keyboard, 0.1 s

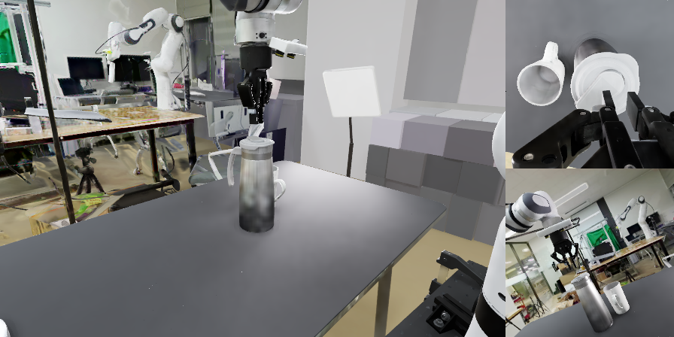R 9 128 769, 1 100 -3, -48 -2 -88, 20. Camera 420, 0 32 95, 100 0 0

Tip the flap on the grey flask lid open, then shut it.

> f6 x20
